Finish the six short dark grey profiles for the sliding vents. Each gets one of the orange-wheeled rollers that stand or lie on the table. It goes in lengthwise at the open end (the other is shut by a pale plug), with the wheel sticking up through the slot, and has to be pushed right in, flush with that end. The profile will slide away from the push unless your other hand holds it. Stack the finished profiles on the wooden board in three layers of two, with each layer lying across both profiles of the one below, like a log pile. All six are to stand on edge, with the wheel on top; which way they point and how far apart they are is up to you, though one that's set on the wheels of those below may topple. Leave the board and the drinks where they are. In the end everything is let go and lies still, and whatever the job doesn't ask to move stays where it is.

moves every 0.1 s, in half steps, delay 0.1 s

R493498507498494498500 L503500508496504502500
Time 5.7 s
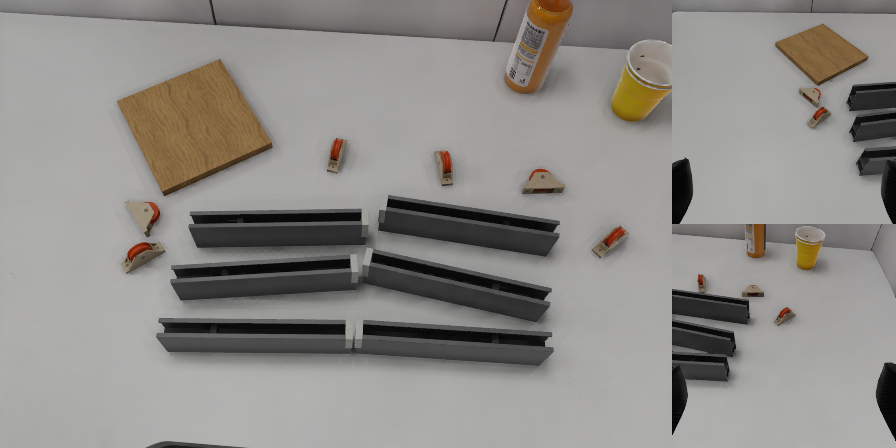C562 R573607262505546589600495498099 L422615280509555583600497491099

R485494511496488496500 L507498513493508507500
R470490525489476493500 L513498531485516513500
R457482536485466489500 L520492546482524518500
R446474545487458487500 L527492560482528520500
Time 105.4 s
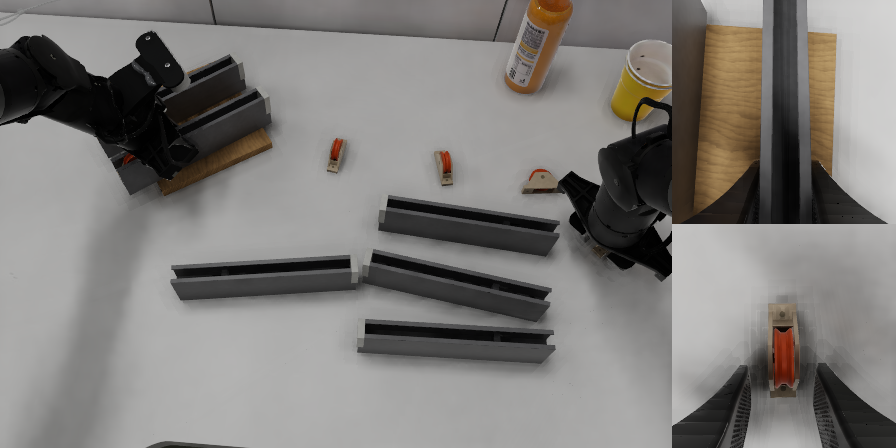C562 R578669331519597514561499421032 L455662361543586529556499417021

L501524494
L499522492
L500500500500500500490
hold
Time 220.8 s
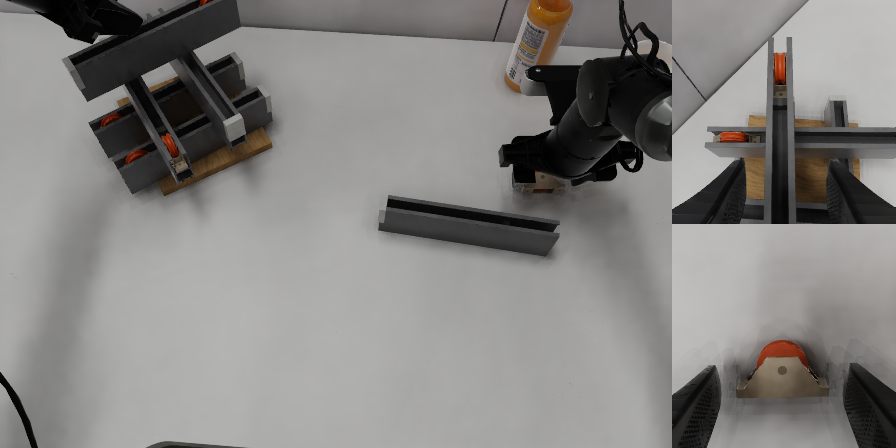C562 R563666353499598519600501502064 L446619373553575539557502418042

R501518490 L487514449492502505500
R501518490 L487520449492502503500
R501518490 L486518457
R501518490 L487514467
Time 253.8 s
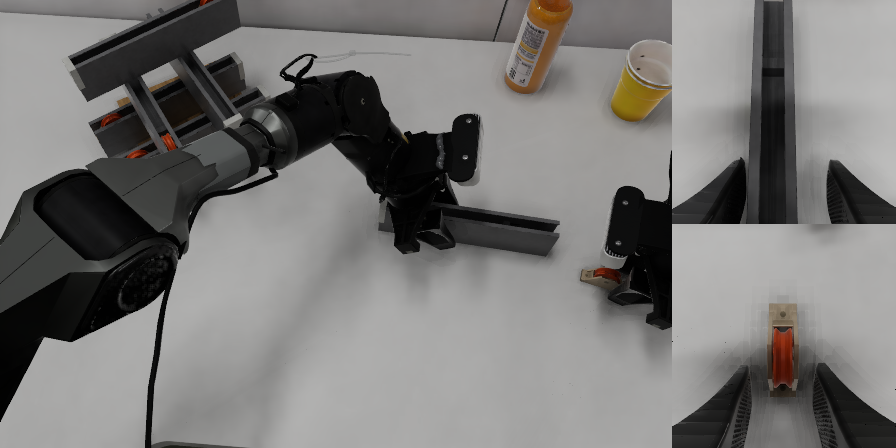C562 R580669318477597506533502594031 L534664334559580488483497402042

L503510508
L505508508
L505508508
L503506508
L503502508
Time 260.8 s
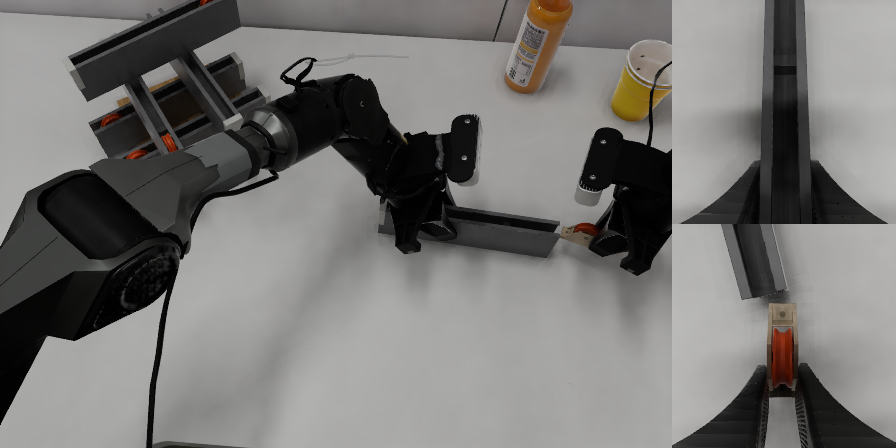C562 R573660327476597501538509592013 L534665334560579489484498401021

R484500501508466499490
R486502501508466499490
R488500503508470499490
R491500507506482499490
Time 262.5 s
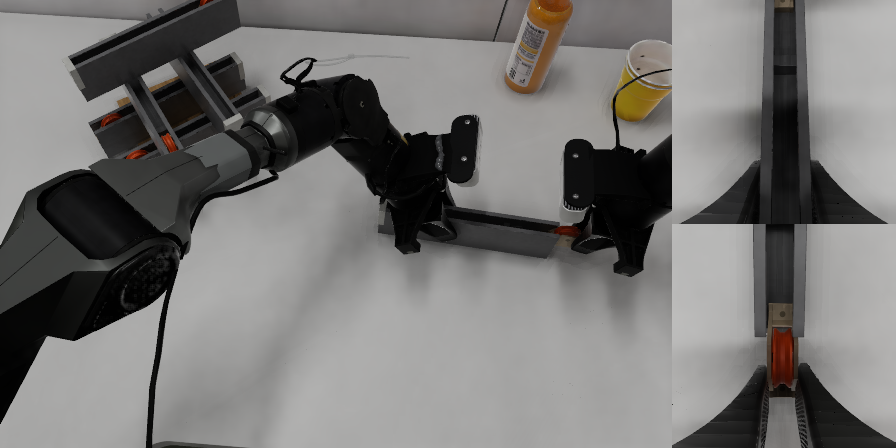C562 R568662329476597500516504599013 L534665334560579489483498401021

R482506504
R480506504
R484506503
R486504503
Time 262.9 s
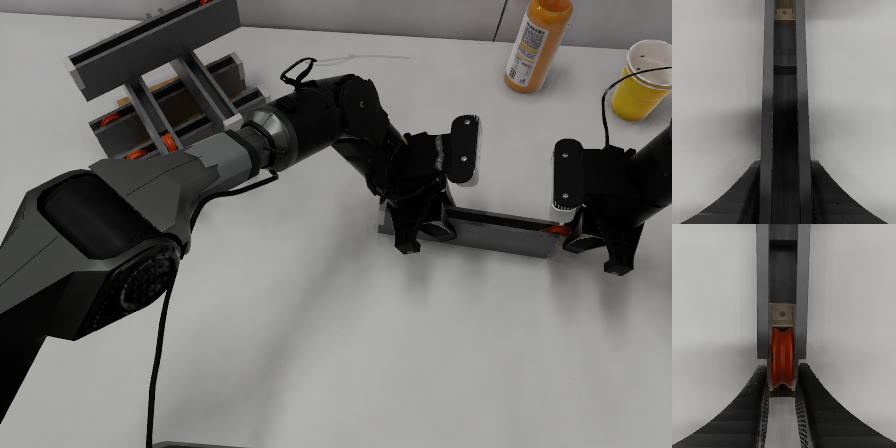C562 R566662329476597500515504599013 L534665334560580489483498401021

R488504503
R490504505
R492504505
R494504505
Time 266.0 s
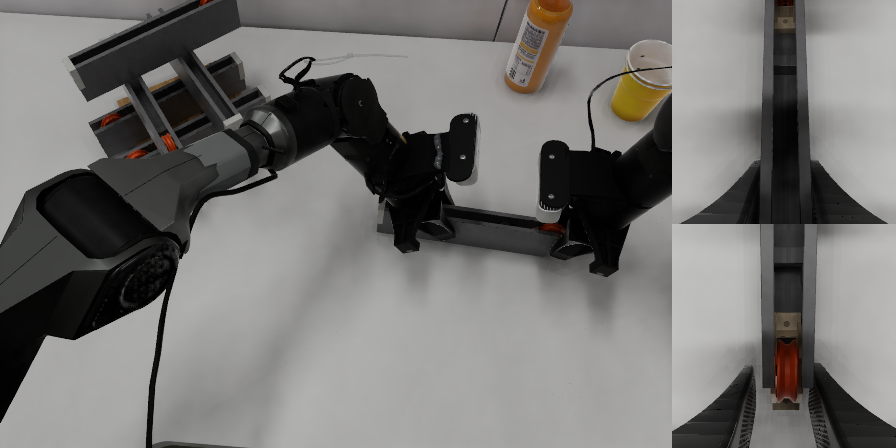C562 R563664329475597499516505599027 L534665335560580489484498401021

R508492501
R524496498
R540500496
R554502493
R561504490
R546502494
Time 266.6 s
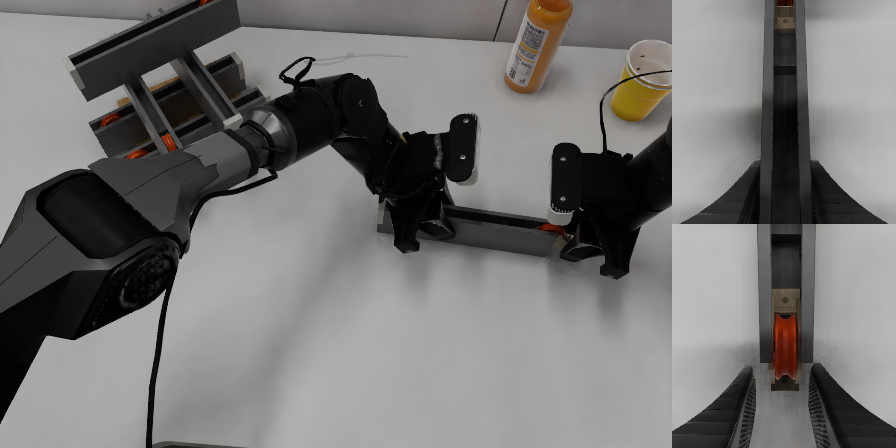C562 R567664329475597499517505598027 L534665335560580489484498401021

R528500495
R516496499
R512496499
R512496499502498498480
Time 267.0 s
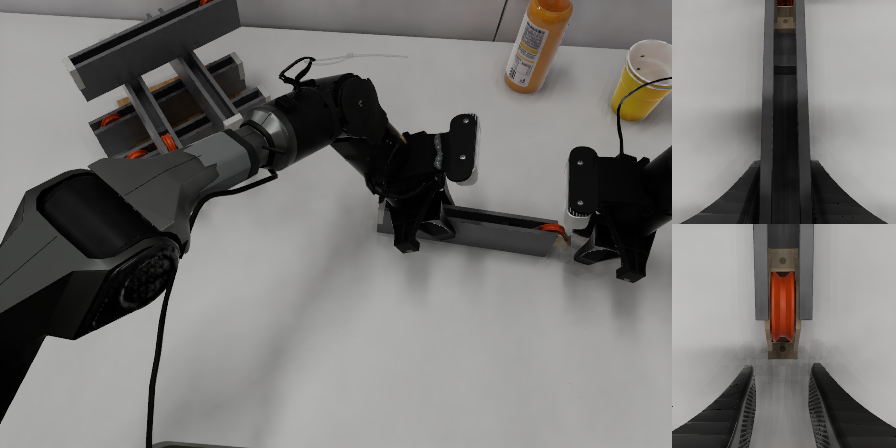C562 R570665328475597500517505598027 L534665335560580489484498401021

R512496499502498498480
R512494497500498498491
R512494497
R512494497
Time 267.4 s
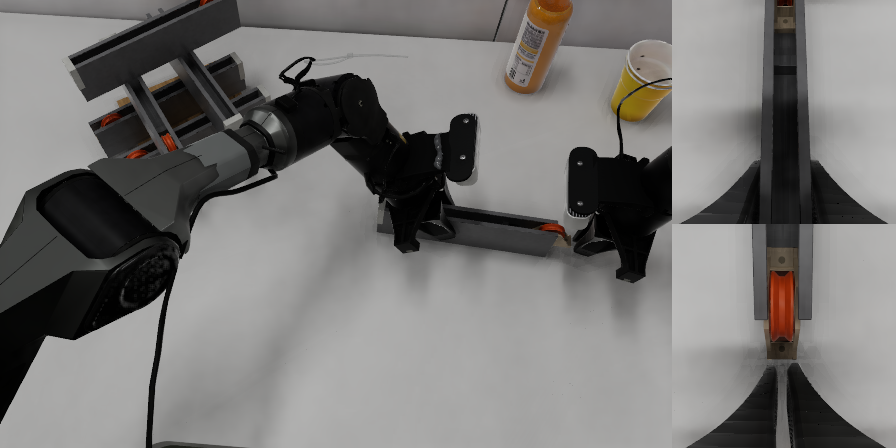C562 R570665328475597500517504598004 L534665335560580489484498401021

R512494497
R508494499
R504494500
R494494501
R486494503
R478494504
R472492506
R473492508
R473492510
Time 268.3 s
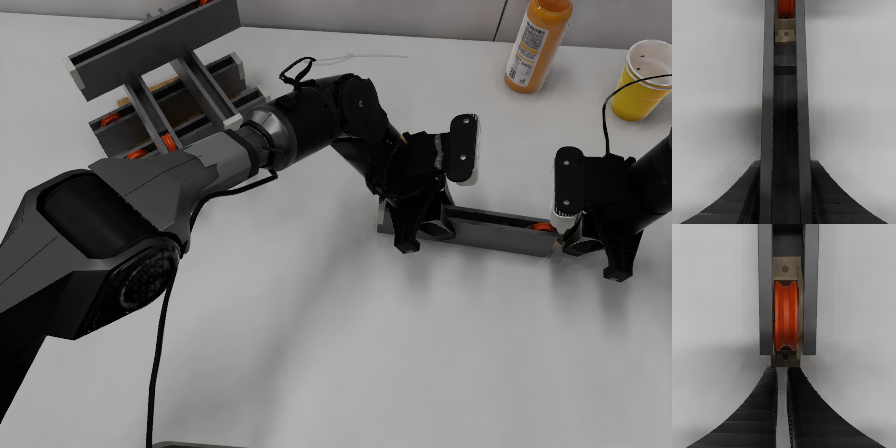C562 R566665328475597499516505599004 L534665335560580489484498401021

R475492510
R465492511
R457492512
R451492514
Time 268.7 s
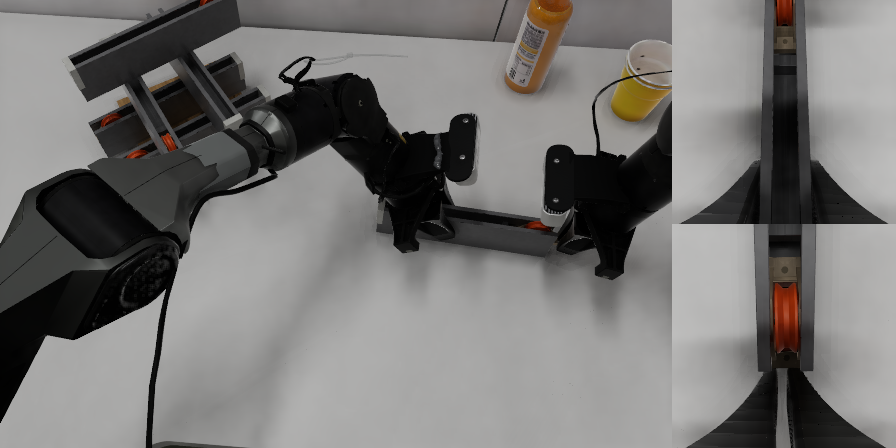C562 R565665329477597499517505598004 L534665335559580489484498401021

R457492512
R459490512 L504500496
R461490510504496504500 L506500495
R463490507505496506500 L507500493
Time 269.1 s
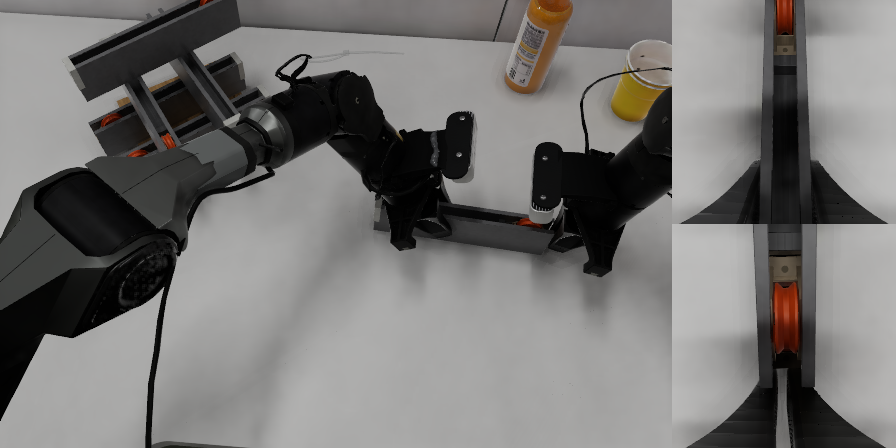C562 R563665330478598499518505598004 L533665336559580489484498401021

R463490507503496506500 L507500493
R464490505503496506500 L507500493
R472490505503496506500 L509500493
R482490504503496506500 L509500493
R492490501503496506500 L509500493
R500490500503496506500 L509498493
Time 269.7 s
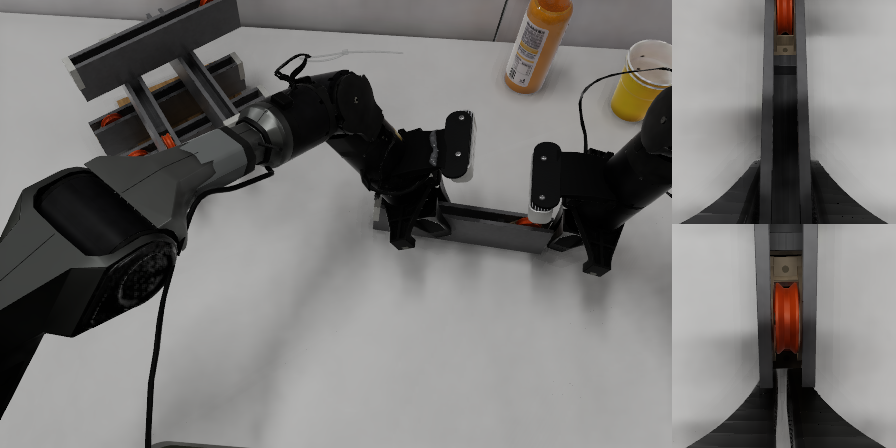C562 R563665330478598499517505598004 L533665336559580489484498401021

R504492498 L509498493
R508492497 L507500493
R510492497 L505500493
R514490497 L504500496
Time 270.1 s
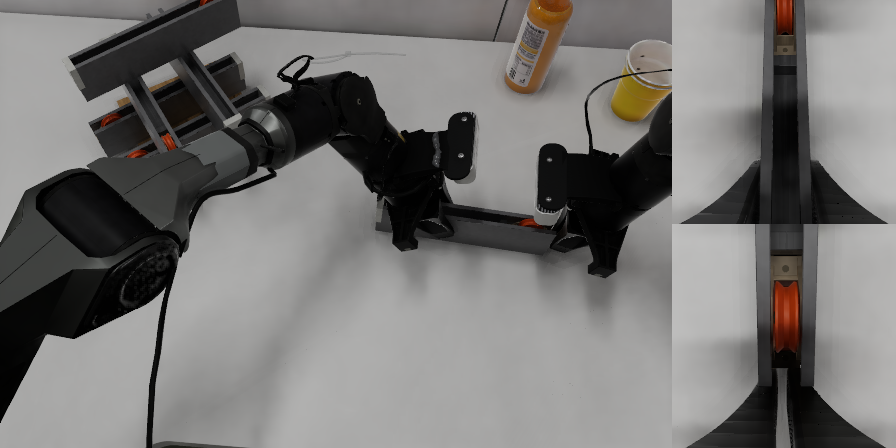C562 R564665330477597499516505599004 L534665335559580489484498401021

R516490497
R518490496
R516490497
R512490497
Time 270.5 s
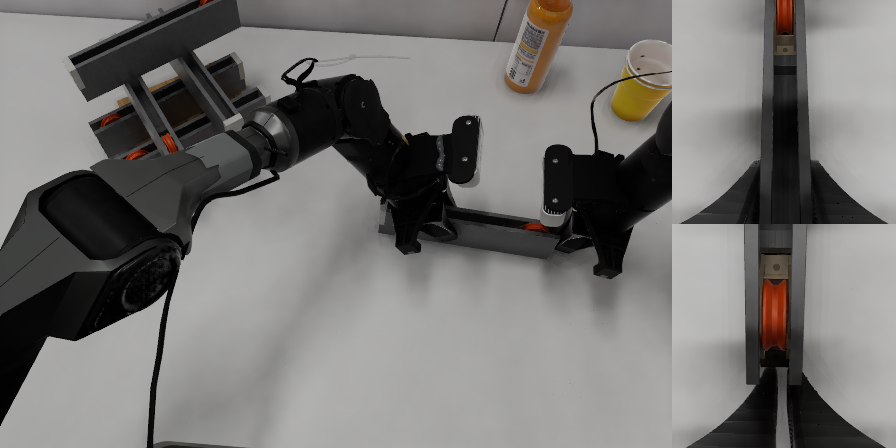C562 R565666330476597500516504599004 L535665334559580489483498401021

R508490495 L496500504
R506490497 L496500504
R504490498 L496500504
R504490498 L496498504
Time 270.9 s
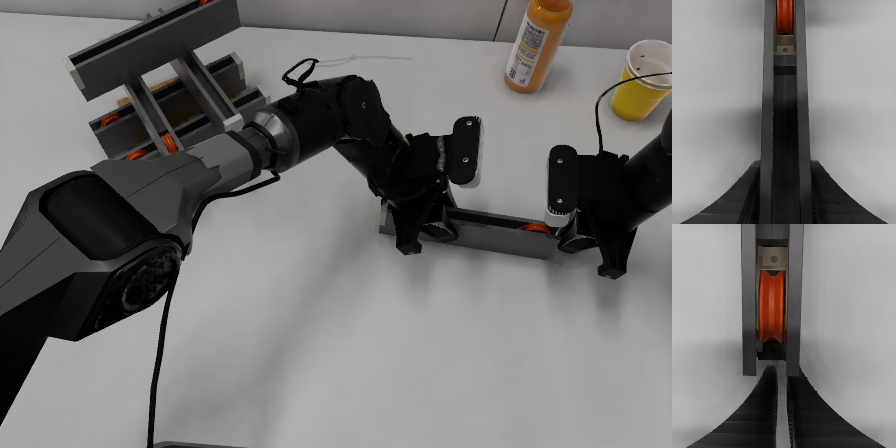C562 R566666329476597500516504599004 L535665334559580488483498401021

R504490498 L496500504
R504490498 L496500504
R504492498 L496500504
R502492498 L496500504
R500496498 L496500504
L496500502
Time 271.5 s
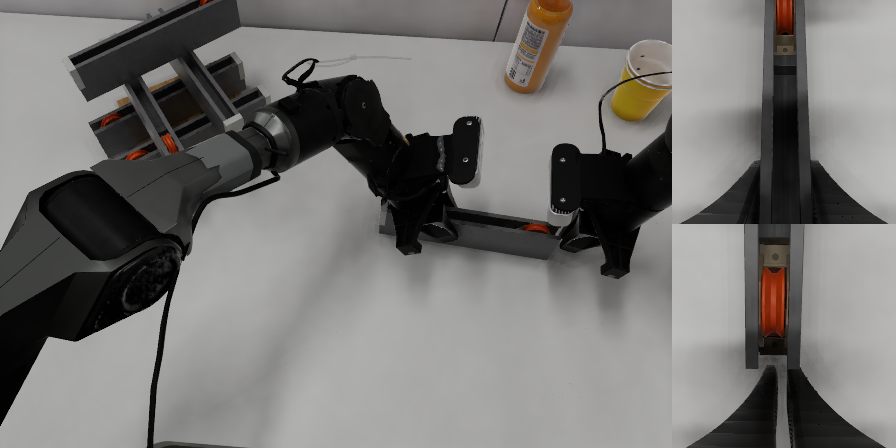C562 R566665329476597500516504599004 L535665334559580488483498401021

L496500502
L496500502
L496500502
L496500502
L496500502
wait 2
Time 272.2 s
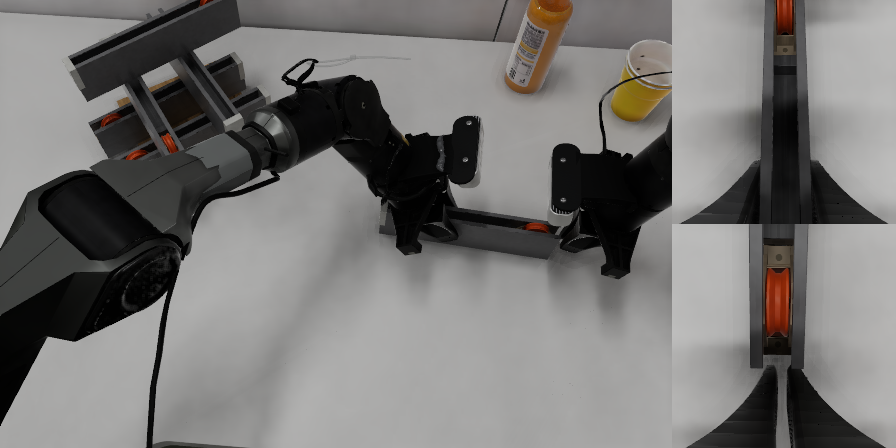C562 R566664329476597500516504599004 L535665334560579489483499401021

R514494499 L498484502
R526486496 L498468502
R539468488 L498434502
R545450484 L500398502
R529448465 L503374506
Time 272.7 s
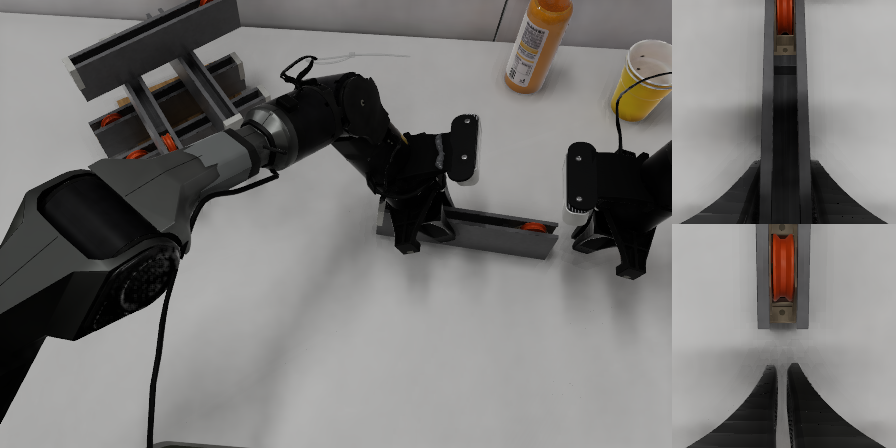C562 R570661328475597499516505599004 L534664334558580487484496401021

R511454449 L507362507508498495490
R499466446 L507378505508496495490
R492476434 L500394504508492495490
R491480426 L496400504508490495490
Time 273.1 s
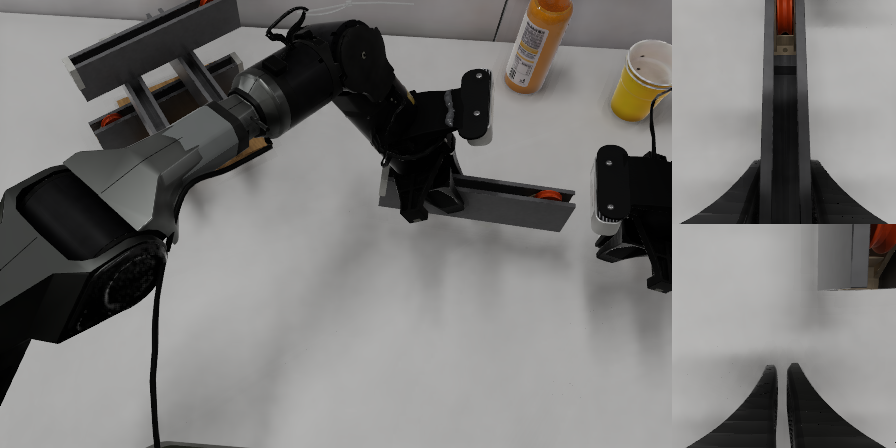C562 R571653320474597500516504599004 L533648335558580488486496401021

R489482427 L496404504507488493490
R489482427 L471418511506490495490
R489482427 L447430519504490498490
R492484436 L440446522504492498490
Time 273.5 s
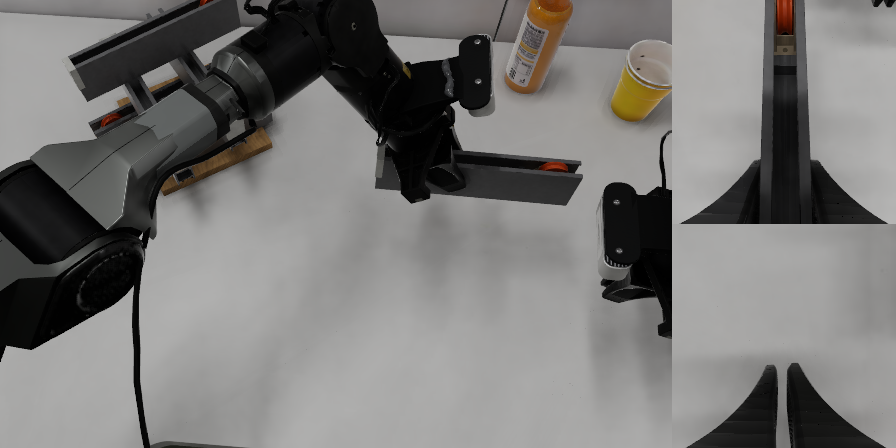C562 R569650307474597499516505599004 L531638336559580492491497400021

R496490454504500498540 L428460529504486500490
R497492470502500498540 L424466531504484498490
R498494476502500498540 L422466531506482495490
R501496486502500498540 L448464527508486495490
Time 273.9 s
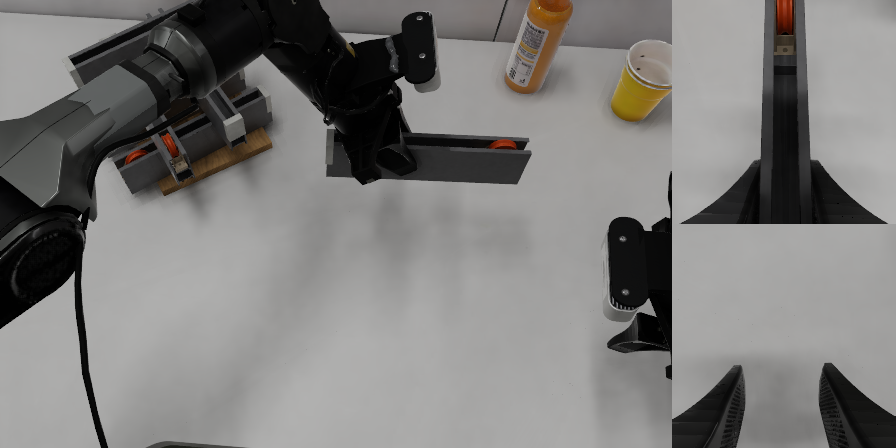C562 R567647298474597500516504599044 L518636339557582495500494400021

R501500492500500498540 L448464529509484493490
R502502498500500498532 L444462529509482493490
R504502500500500498516 L431464534510478495490
R504502500500500498505 L449466531510484495490
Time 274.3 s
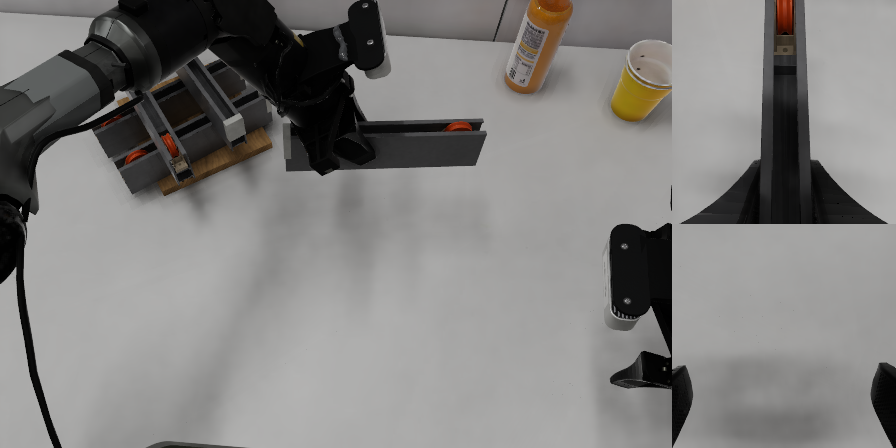C562 R567647297474597500516504599096 L507635342557582500509494401021

R504502502 L445466533510482495490
R504502502 L439466532510482495490
R504502500 L429466533510478495490
R504504500 L448466529510484495490
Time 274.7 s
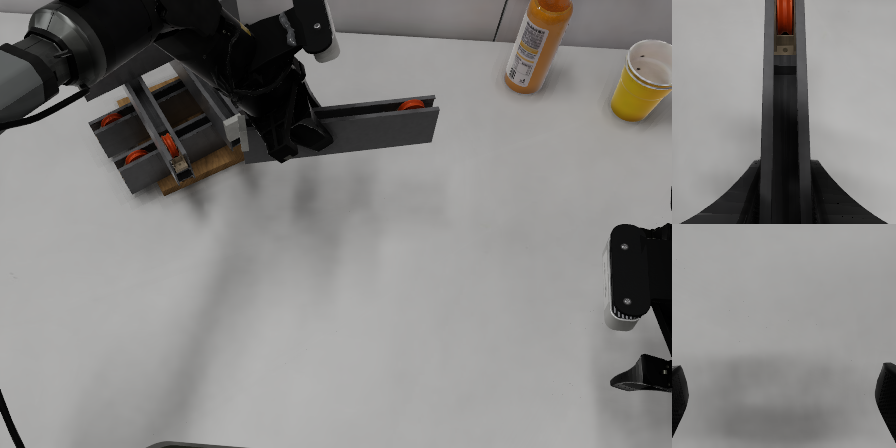C562 R567646297474597500516504599098 L496634346556582506520494402021

R504504500 L445466533510482495490
R504502502 L439468534510482495490
R504502502 L429468535510478497490
R504502502 L446468529510484497490
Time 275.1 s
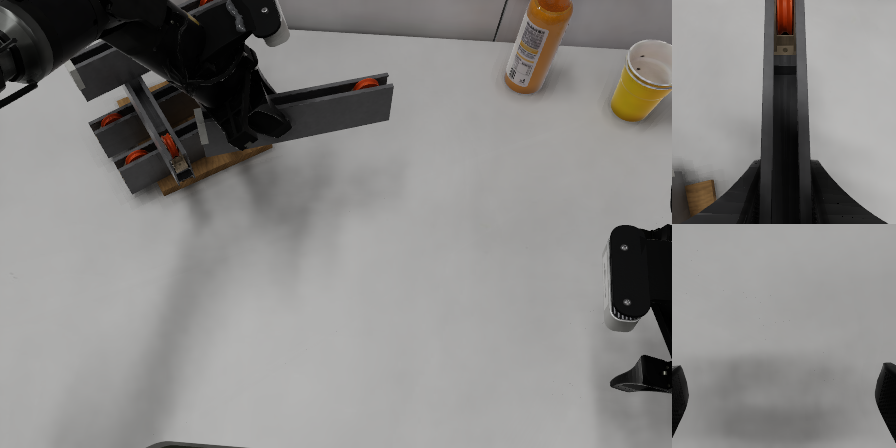C562 R567647297474597500516504599098 L485633350555582512530494405021

R504502502 L445468531510482497490
R504502502 L437468532510482497490
R504502502 L425470535510478497490
R502502502 L443470531510484497490
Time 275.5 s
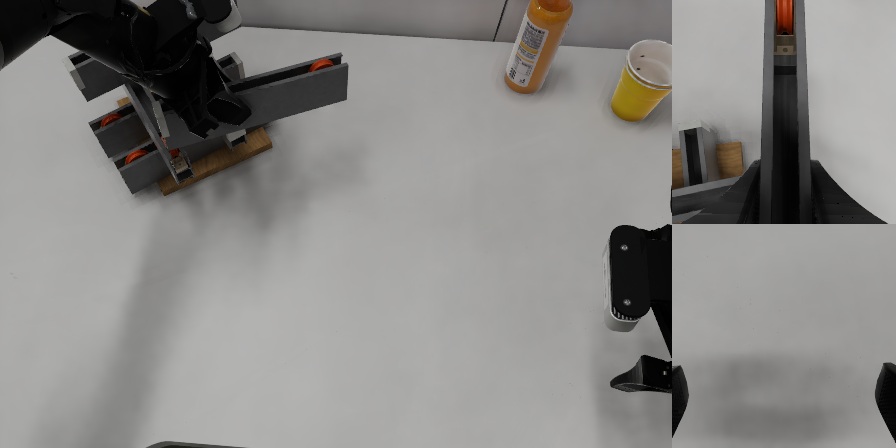C562 R567647297475597500516504599098 L474633353554582518540494408021

L445472531510484499490
L448472529510484499490
L448472527510484499490
L452472526510486499490
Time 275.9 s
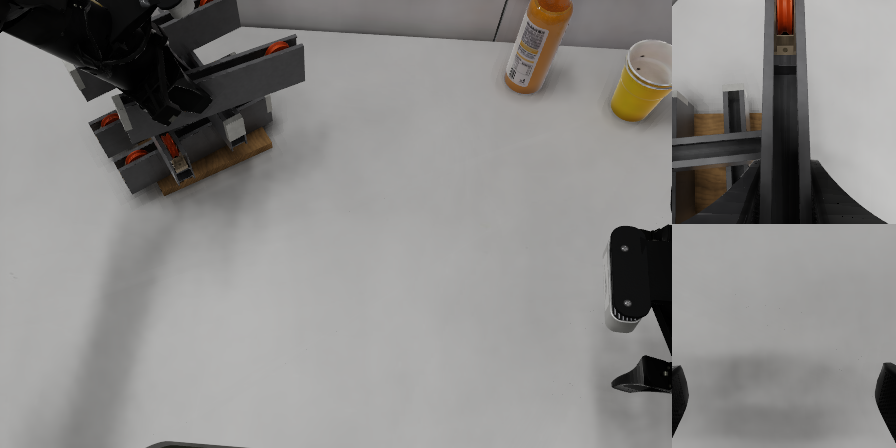C562 R567647297475597500516504599098 L464632357551582524548495413021

L466472523510488499490
L476478520508492499490
L482484518508494499490
L485488515508494499490
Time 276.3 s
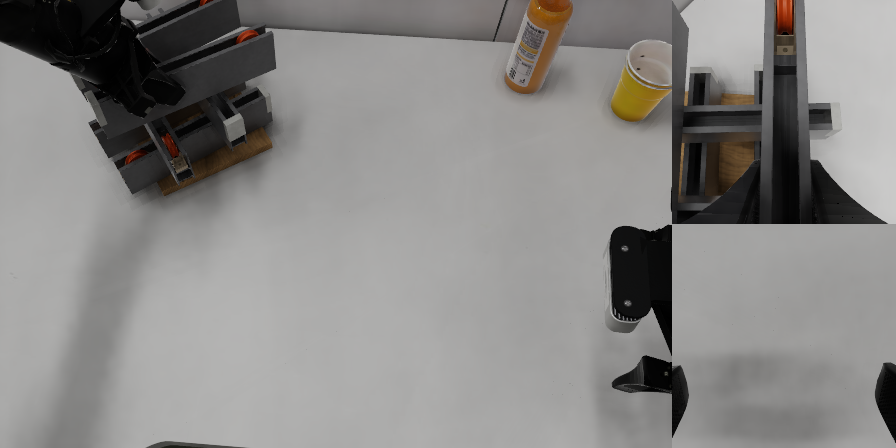C562 R567647297475597500516504599098 L458632359550582527554495416021

L487490515508494499490
L487490517510496499490
L493490517510498499490
L497492514510498499490
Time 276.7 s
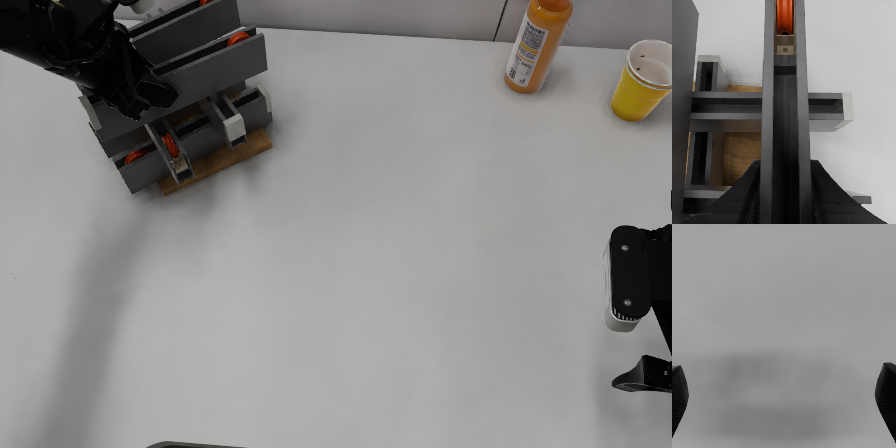C562 R567647297475597500516504599098 L455634359549583528556495417021

L501492512508500499490
L501488512508500499490
L501484512508500499490
L501484512508500499490
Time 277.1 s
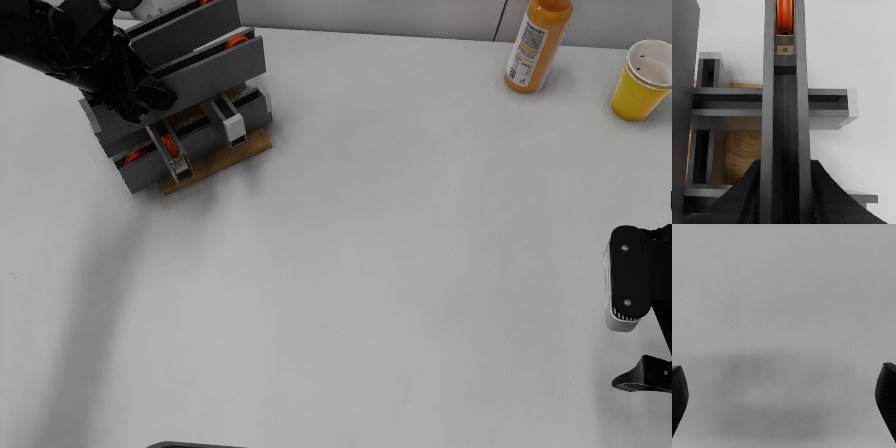C562 R567647297475597500516504599098 L455635359549582529556496417021

L501484512506500499490
L503482512508500499490
L503482512508500497490
L501482512506500499490
L501482512506500499490
L501482512506498499490
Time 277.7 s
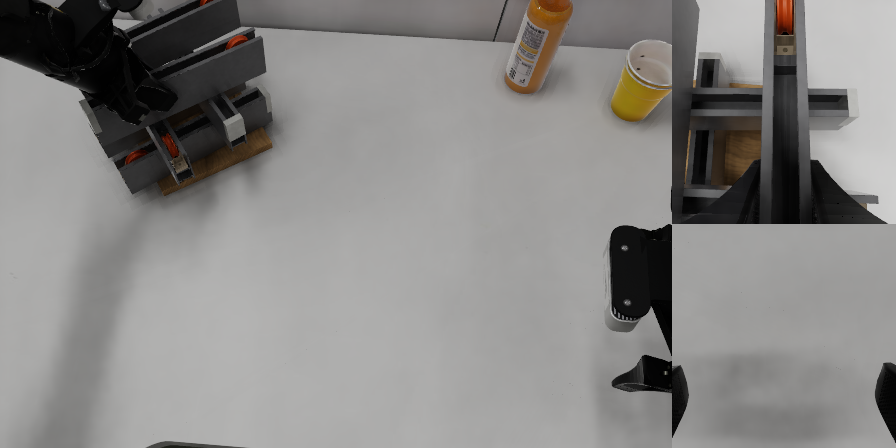C562 R567647297475597500516504599099 L455635359549582529556496417021

L501482512508500499490
L501482512508500499490
L501482512508500499490
L501482512506500499490
L501480512506500499490
L501480512508500499490
L503480512508500499490
L503480512506500499490
L503482512506500499490
L503480512508500499490
L503480514508500499490
L501482512508500499490
L501480512506500499490
L501480512506500499490
L503480512508500499490
L503480512508500499490
L503484512508500499490
L501486512506500499490
L501492512506500499490
L503496512508500499490
L503498512508500499490
L501502512506500499490
L501506510
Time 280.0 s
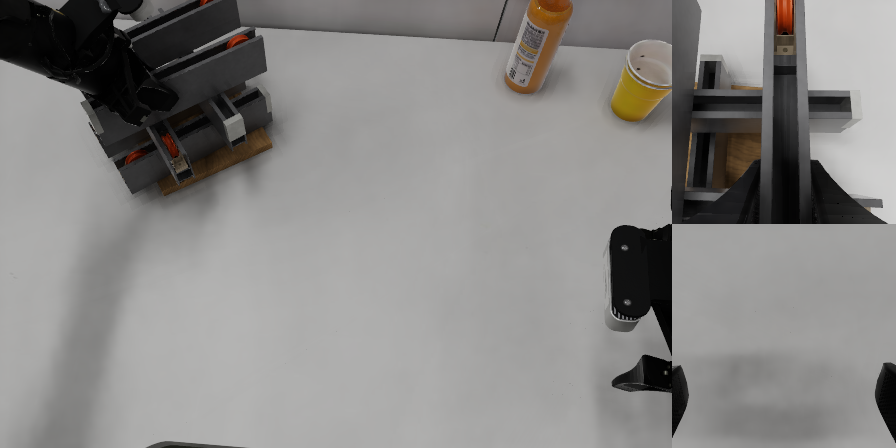C562 R567647297475597500516504599099 L455636360550581530556497417021

L501510508
L501514508
L499518506
L500500500500500500490
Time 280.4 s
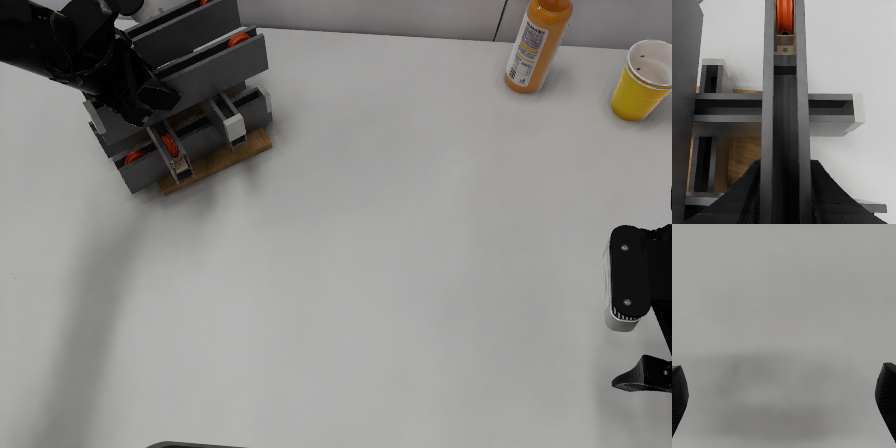C562 R567647297475597500516504599099 L456636360550580532556498417021

L500500500
hold
hold
L500502500500500500522
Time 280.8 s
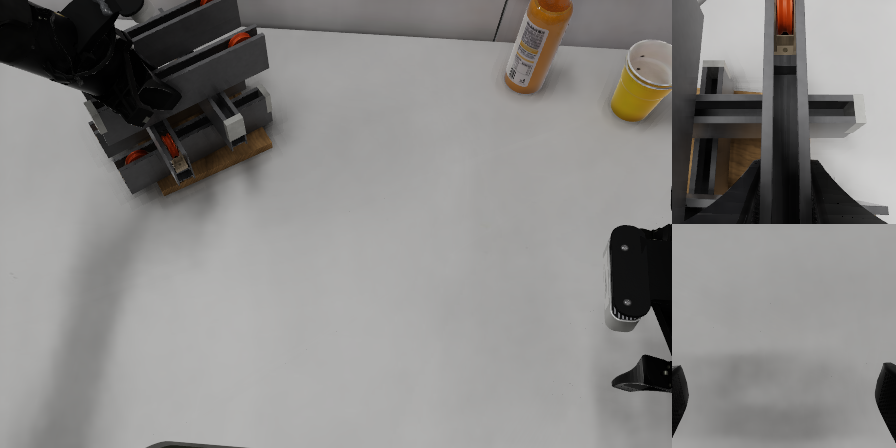C562 R567647297475597500516504599099 L456636361551580532556498417021

L500502500500500500522
L500502500500500500518
hold
L500498504
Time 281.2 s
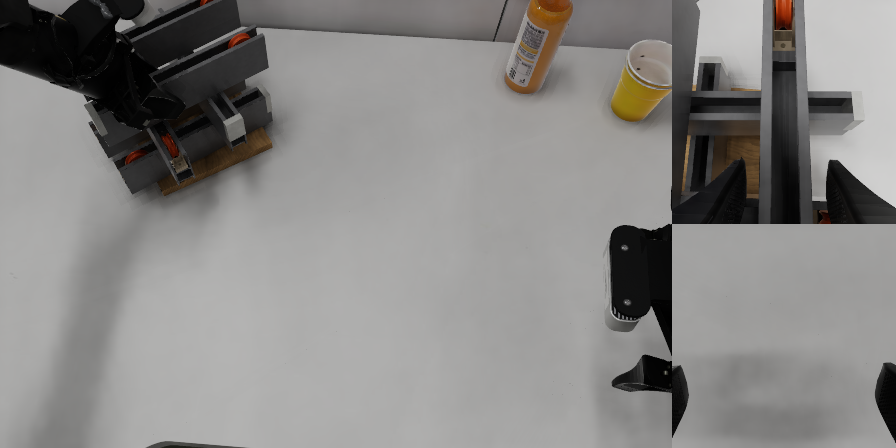C562 R567647297475597500516504599099 L456637360551580531556497417042

L500496504
L500496504
L500496504
L500496504
L500482504
L500468504
L500436502
L498410498
L484406477
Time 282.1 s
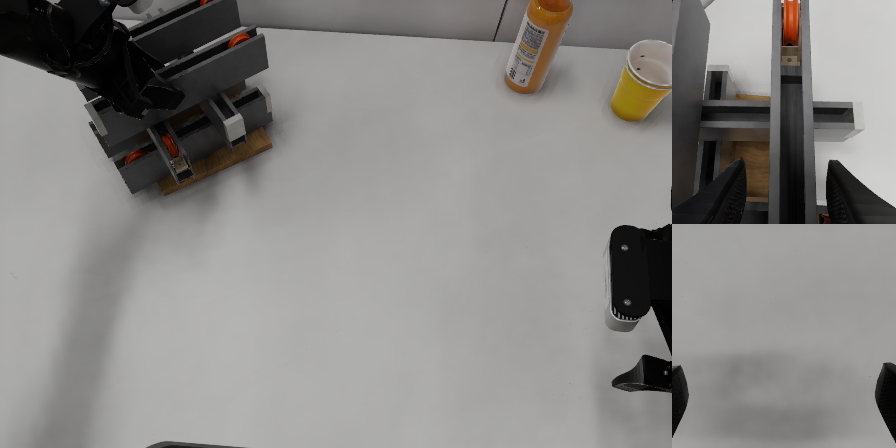C562 R567647297475597500516504599099 L456632361551580532557497418042

L470416459
L463450449
L463476451
L470496455
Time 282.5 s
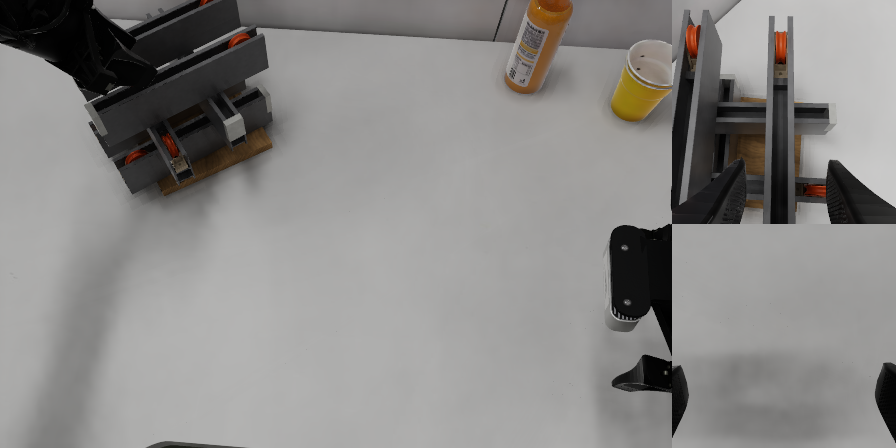C562 R567647297475597500516504599099 L452620356551580533557497418042

L476500462
L483496469
L488494475
L492494481
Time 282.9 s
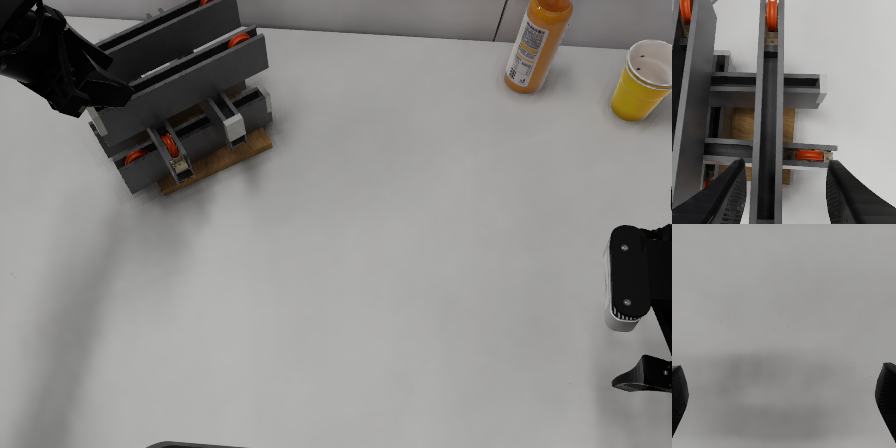C562 R567647297475597500516504599099 L447621351550580532557497418042

L494496482502504500540
L494498482502504500540
L492500483500502500540
L495500484500502500524
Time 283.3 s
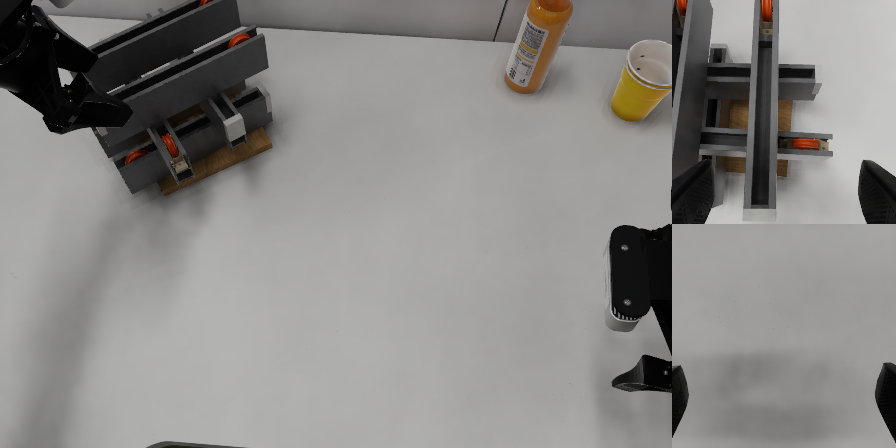C562 R567647297475597500516504599099 L446621349550580532557497418082

L497498488502502500512
L499496492
L501494494
L502492498
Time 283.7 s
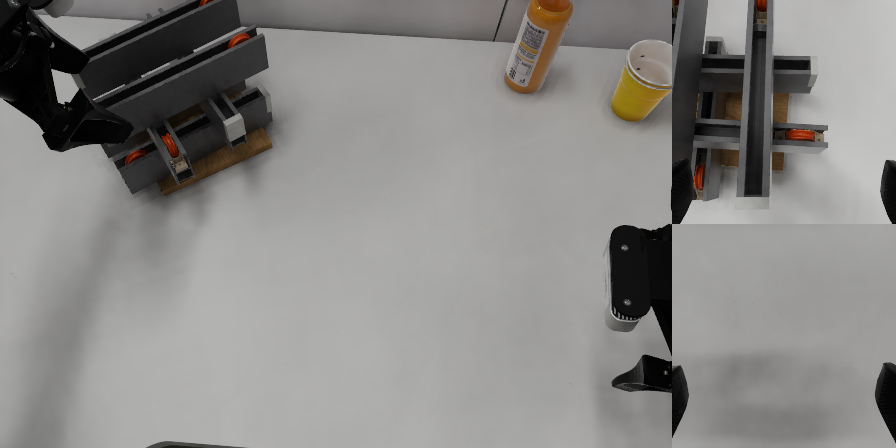C562 R567647297475597500516504599099 L445622347550580532557497418099

L502492498
L502494498
L502496498
L502496498
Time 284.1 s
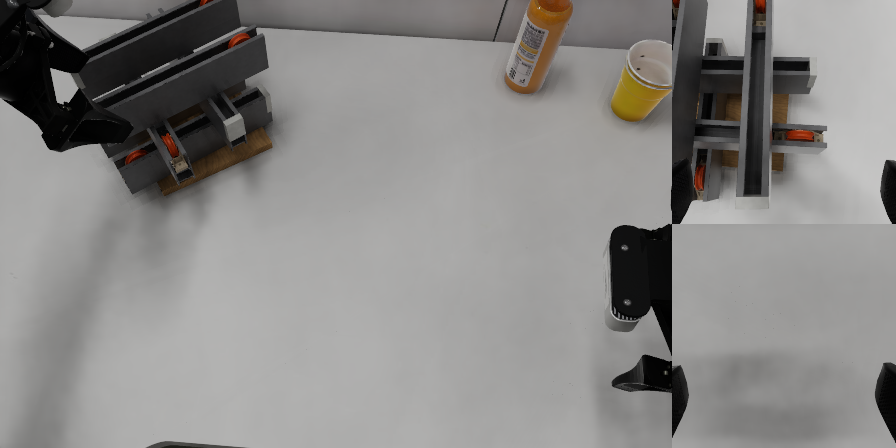C562 R567647297475597500516504599099 L445622347551580532557497418099

L502496500
L500496500
L500496500
L502496500
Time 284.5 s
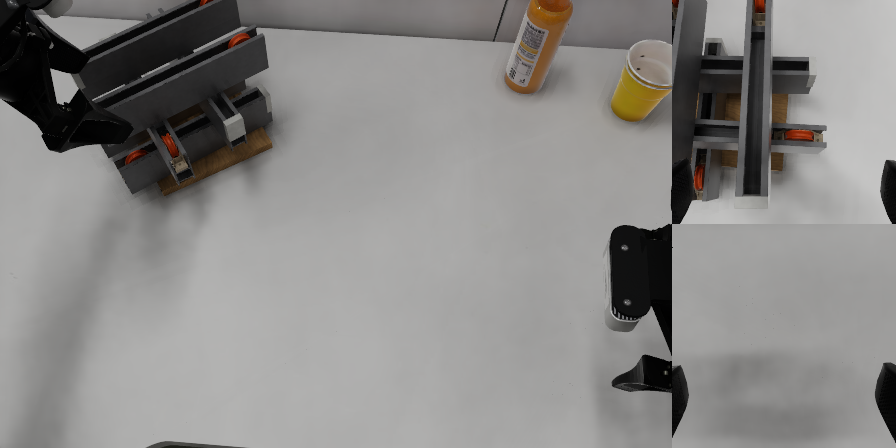C562 R567647297475597500516504599099 L445622347551580532556497418099

L502496500
L502496500
L502496500
L502496500
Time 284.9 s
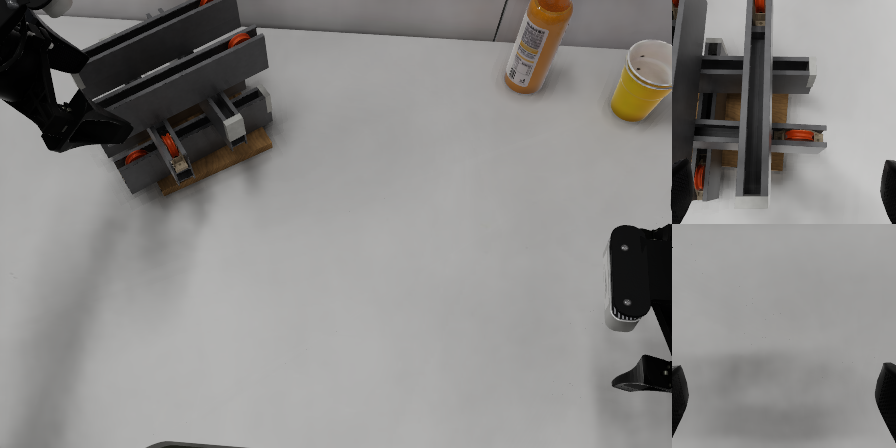C562 R567647297475597500516504599099 L445622347551580532556497418099

L500496500
hold
hold
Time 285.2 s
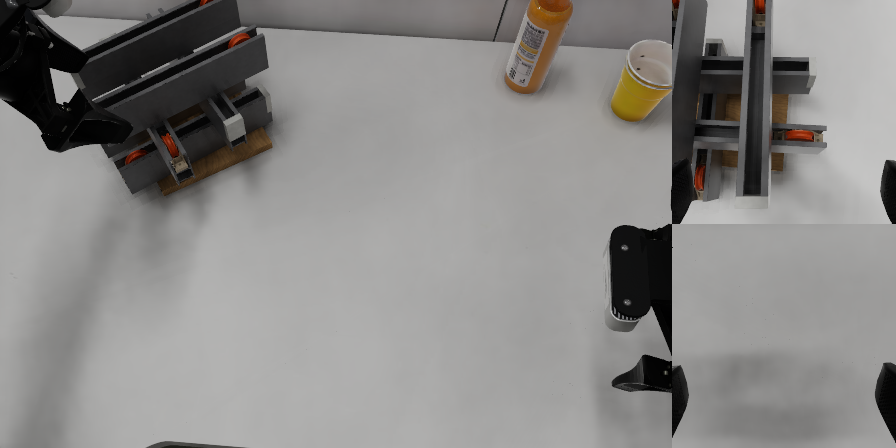C562 R567647297475597500516504599099 L445621347551580532556497417099

hold
hold
hold
hold
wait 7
done
